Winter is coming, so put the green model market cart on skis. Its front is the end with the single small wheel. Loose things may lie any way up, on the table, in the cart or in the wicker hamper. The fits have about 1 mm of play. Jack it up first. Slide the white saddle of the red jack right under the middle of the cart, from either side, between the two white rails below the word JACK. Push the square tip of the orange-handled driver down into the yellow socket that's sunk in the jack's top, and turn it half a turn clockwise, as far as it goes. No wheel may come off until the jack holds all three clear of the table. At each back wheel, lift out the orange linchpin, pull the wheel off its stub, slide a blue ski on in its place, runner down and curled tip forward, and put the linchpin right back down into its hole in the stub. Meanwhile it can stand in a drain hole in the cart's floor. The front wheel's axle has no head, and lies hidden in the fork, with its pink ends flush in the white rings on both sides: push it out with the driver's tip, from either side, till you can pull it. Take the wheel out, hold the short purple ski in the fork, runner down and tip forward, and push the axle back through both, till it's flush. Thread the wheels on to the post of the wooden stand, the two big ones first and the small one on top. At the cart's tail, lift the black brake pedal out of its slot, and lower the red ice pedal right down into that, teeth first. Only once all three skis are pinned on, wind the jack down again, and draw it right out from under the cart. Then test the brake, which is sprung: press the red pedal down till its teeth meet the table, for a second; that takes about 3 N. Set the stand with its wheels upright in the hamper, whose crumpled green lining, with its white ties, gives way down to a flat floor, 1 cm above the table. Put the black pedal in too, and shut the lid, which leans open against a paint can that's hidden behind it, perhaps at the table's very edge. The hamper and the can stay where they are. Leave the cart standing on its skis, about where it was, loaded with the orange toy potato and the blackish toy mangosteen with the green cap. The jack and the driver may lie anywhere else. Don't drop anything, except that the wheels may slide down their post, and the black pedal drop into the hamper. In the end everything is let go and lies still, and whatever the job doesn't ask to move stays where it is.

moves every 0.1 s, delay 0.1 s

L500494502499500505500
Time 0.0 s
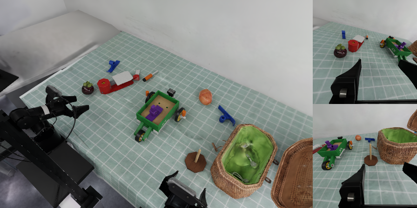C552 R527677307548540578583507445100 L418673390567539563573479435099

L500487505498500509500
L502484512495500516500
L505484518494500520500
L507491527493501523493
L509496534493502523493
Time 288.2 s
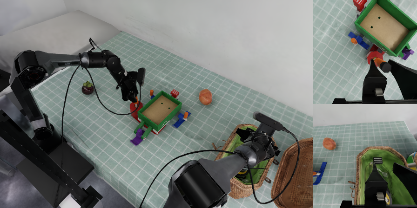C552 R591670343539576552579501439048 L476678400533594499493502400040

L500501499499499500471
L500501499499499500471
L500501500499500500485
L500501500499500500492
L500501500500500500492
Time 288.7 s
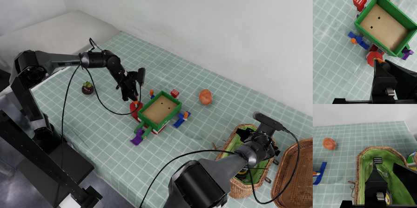C552 R591670343539576552579501439048 L476678400534594499493501400020

L500501499500500500492
L500500500500493500490
L500499500501485500490
L500499501501476500490
L499499502501471500490
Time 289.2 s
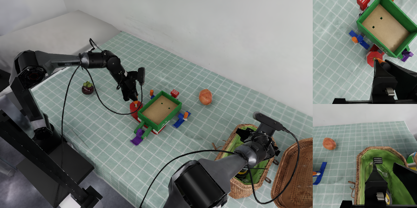C552 R591670343539576552579501439048 L476678400533594501502501400020

L499499502501469499490
L499500502501469499490
L499500501501469499490
L499499501501469499490
L499499501501469499490
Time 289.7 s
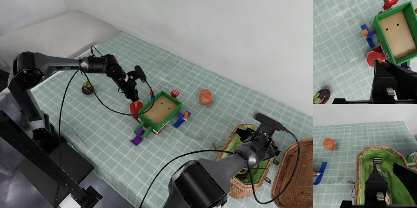C552 R591670343539576552579501439048 L476678400529595515545501411020

L499499501500469500490
L499499501500469500490
L498499500500469500490
L498499500501472500490
L498499501501475500490
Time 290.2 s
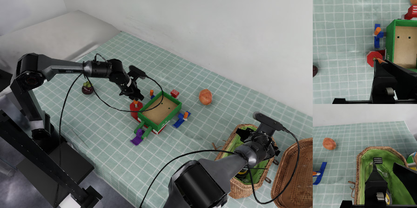C552 R591670343539576552579501439048 L476678400520595526578501438020

L499499501501484500490
L499499501501492500490
L499499501501497501490
hold
hold
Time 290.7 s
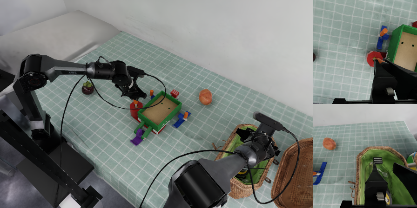C552 R591670343539576552579501439048 L476678400515595529588501453020

hold
hold
hold
hold
hold
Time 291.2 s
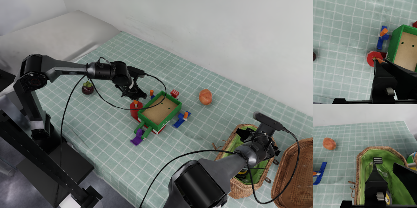C552 R591670343539576552579501439048 L476678400514594530589501454020

hold
L501499501500509499490
L501500502500517499490
L494500507500515500490
L486500513499508499490
L480500517
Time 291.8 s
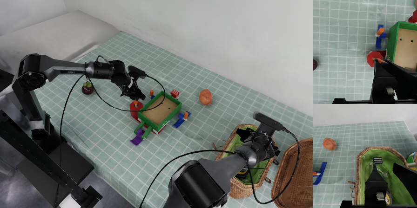C552 R591670343539576552579501439048 L475678401518595527581502442020

L476501520
L476501519
L476501519
L476500518
L476500518
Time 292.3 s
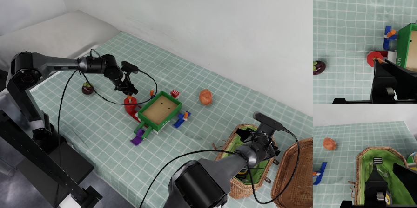C552 R591670343539576552579501439048 L467678408518595527581501442020

L476500518
L477500518500501500490
L476500519
L475500519
L472500521
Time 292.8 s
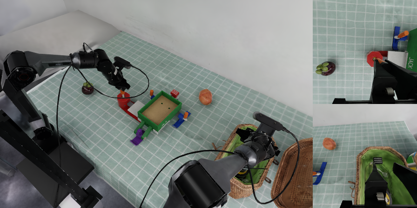C552 R591670343539576552579501439048 L458677416518595526581501441020

L470501523
L469501525
L468500525
L470500524
L472500522
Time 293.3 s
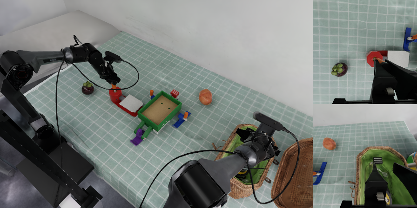C552 R591670343539576552579501439048 L446678425518595526581501441020

L482500514
L491500507
L497500502
hold
L498500501
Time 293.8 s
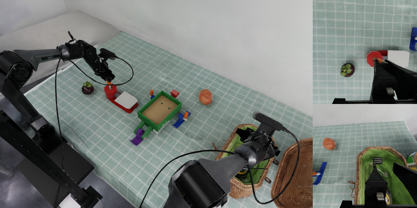C552 R591670343539576552579501439048 L441678430517595525580501440020

hold
hold
hold
hold
hold
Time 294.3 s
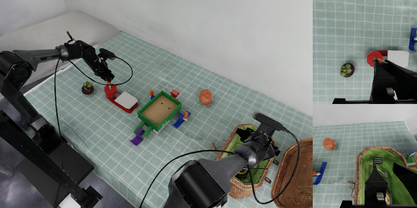C552 R591670343539576552579501439048 L441678430519595525581500441020

hold
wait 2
R493491509497491497500 L500500500501499500519
R486482517493482493500 L500500500501499500519
R470477533487467487490 L501500500500500500512
R456477546483456483490 L502498500
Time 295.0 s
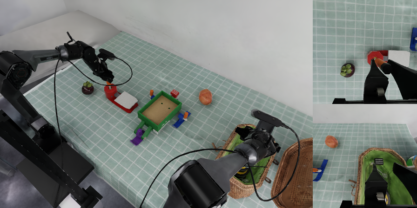C552 R590667346537577553585496447046 L440678430519595526581500441037

R445482553484454482484 L502498500
R441488554485455483488 L502498500
R440496554488460485485 L498501492
R441500554490464487490 L493505483499501501500
R441504554491467489487 L489508479
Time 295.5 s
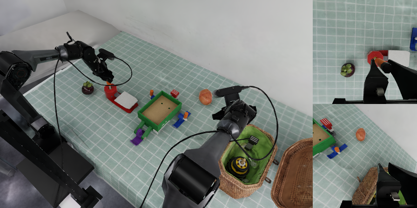C552 R568660368522580556595468507021 L440678429519595526581500441037

R441505554492469489491 L488509479
R440507553493469488487 L493506486
R440509553493469487491 L497503493
R440512552493467485500 L500501497
R440514552492465483500 L501501498
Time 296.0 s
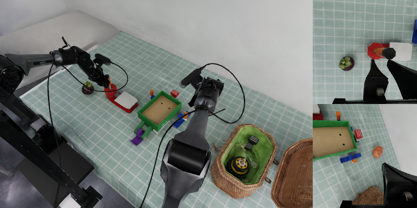C552 R544661391510582556575456550000 L436680423518595525581500441037

R443520549491460479500 L501501498
R445524546491457475500 L501502498
R459528533492463478500
R472528521493471481500
R486519510495483489500
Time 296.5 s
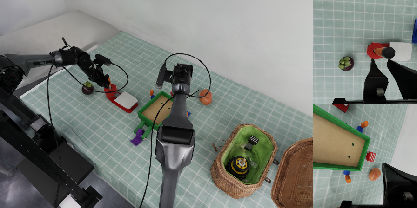C552 R522669410505585552523448582000 L436680423518595525580501440037

R494510504497492495500
R497504501499497498500
R498502500
R498502500
R498502500
R498502500
R498502500
R498502500
R498502500
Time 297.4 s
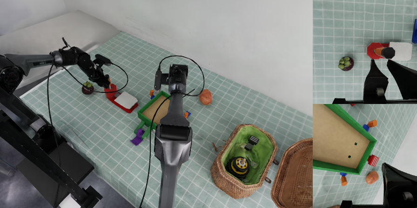C552 R521672412506586550511450586000 L436680423518595525580501440037

hold
hold
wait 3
R500511500
R500521500
R500522500
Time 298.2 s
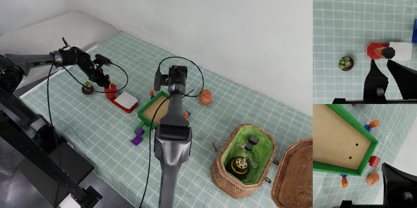C552 R520675411505587550511450586000 L436680423518595525580501440037

R501517501
R501513502
R501511502
R500512501
R500515499
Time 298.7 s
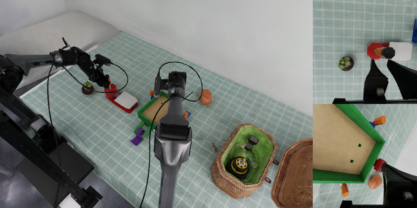C552 R520680412506586551511448585000 L436680423518595525580501440037

R500514498
R500511498
R500510498
R500509498497500500500
R500509497497500500500
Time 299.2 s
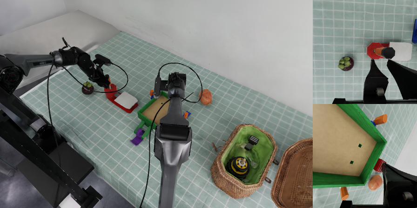C552 R520681412506585552511448584000 L436680423518595525580501440037

R500509497497500500500
R500508498
R500507498
R500505498
R500503498
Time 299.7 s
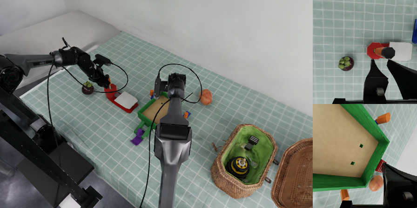C552 R520683412506586551510448585000 L436680423518595525580501440037

R500502498
R500502498
R500502499
hold
hold
hold
hold
R500501500
R500500501501500500500
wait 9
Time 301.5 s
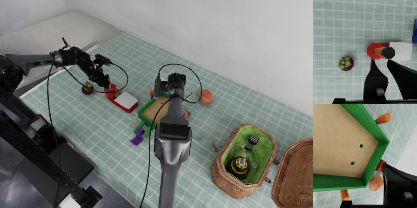C552 R520683412506586551510448585000 L436680423518595525580501440037

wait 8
R500497500
R500492500
R502490499
R503488499
R503486499499501500500
R502484499
R502476498
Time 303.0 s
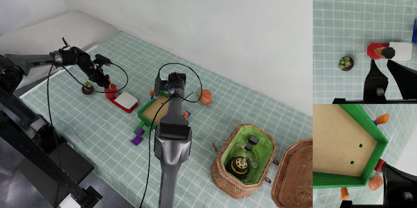C552 R520682412506586551510449585000 L436680423518595525580501440037

R502469499
R505464500503506506500
R507460501506511513500
R522468504512524524532
R536476504517535533532
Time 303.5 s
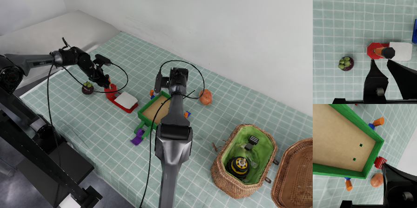C552 R521678410502589546520454587005 L436680423518595525580501440037

R554490503519542535540
R565500504520544534540
R568507507520545533540
R567510510521546532537
R559509513521547531522
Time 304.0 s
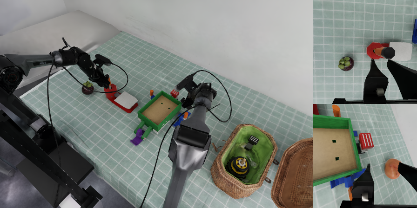C552 R542686407494579561581468549082 L436680423518595525580501440037

R552509514520548531508
R541502515516540525500
R533497516513532518500
R523488513510519509500
R516481511508511503500
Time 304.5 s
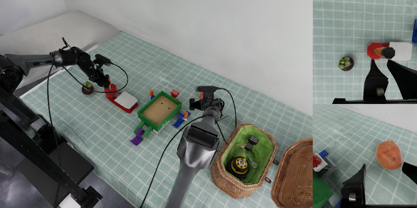C552 R556699409504569572600499495097 L436680423518595525580501440037

R512476509507505499500
R511475508506504498500
R511476508506503497500
R511476508506503498500
R509478507505502498500
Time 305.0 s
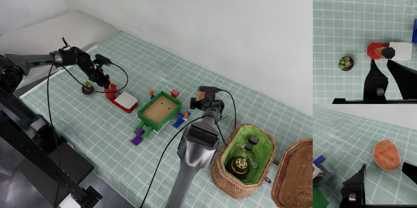C552 R558699410507568573599502489097 L436680423518595525580501440037

R507482505504502498500
R504488503503501499500
R502494501
hold
hold
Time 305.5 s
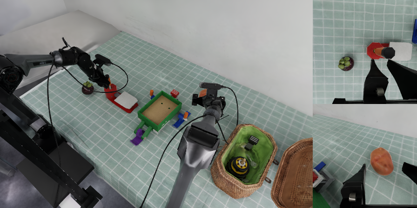C552 R560694412509564576599501487097 L436680423518595525580501440037

hold
hold
R499503504501498500500
R499505507503497501500
R500511514506495502500
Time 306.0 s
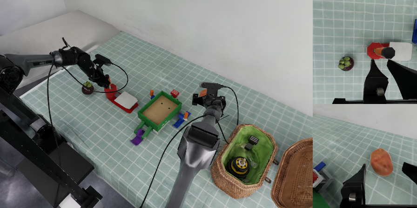C552 R560693413509563577599500488097 L436680423518595525580501440037

R500520519508493503500
R500523520508492504500
R498523518508492503500
R496515511505494503500
R495509506502495502500
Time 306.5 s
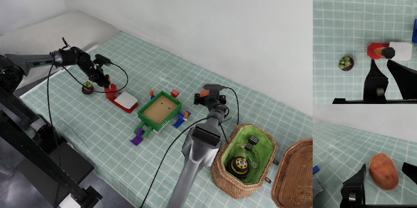C552 R562698420503554584600503494097 L436680423518595525580501440037

R494505503500497502500
R495505501
R494507499
R494508499
R495507499
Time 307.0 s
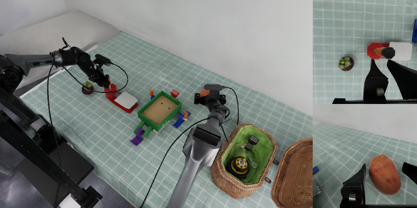C552 R562698421502553585600504496097 L436680423518595525580501440037

R496506499
R498504500
hold
hold
hold
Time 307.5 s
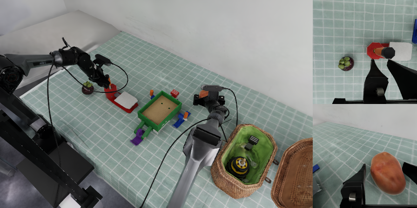C552 R561700421500554584600505497097 L436680423518595525580501440037

hold
hold
R500499500501500500461
R500499500501500500461
R500499500500500500476
R500500500500500500492
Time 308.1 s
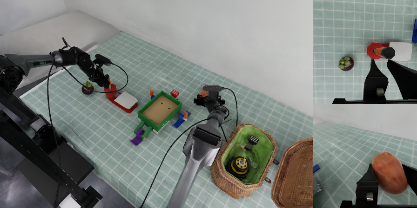C552 R561700421500553585600505497066 L436680423518595525580501440037

R500500500500500500493
R500500500500500500494
R500500500500500500504
R500488499
R499476499
R485462494499497499500
R471450489499493497500
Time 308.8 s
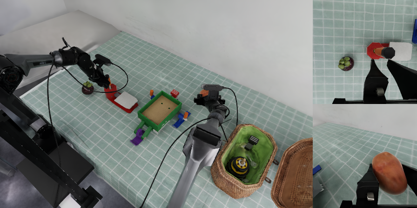C552 R561697420500554584600505497065 L436680423518595525580501440037

R455449482498490497500
R442453479498488498500
R434461476497487498500
R432466475497488498500
R431472474497488499500
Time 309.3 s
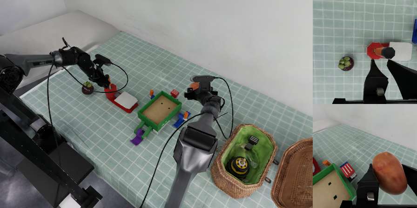C552 R542678413490556582599503510065 L436680423518595525580501440037

R431476473497489499500
R432484471496489498500
R433491471495488496500
R449506476495490495500
R464519482496493495500
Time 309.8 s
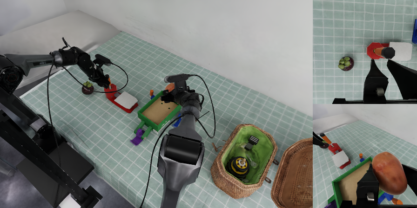C552 R514671402477561575596503528065 L436680423518595525580501440037

R483527490498496496500
R496530497500499497500
R502525501
R503524502
R503516501
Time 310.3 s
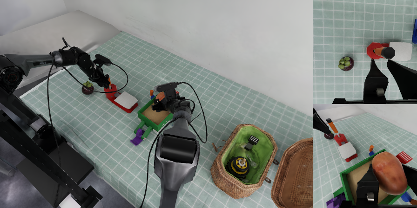C552 R506680398473564572594501534065 L436680423518595525580501440037

R503508501
R503504500
R503503500
R503503500
R503503500
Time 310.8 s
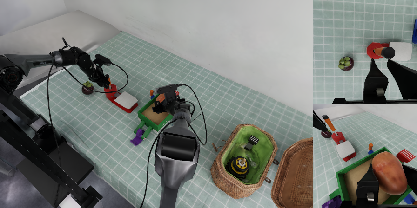C552 R507682398474564573594501533065 L436680423518595525580501440037

R502503500
R501503500
hold
hold
hold
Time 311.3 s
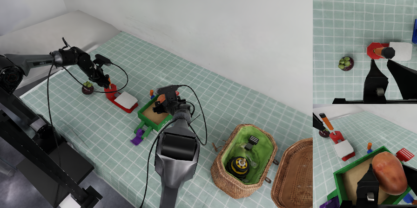C552 R508683398476564573595500532065 L436680423518595525580501440037

hold
hold
R499500500500500500515
R499499500500500500515
R499500500500500500509
hold
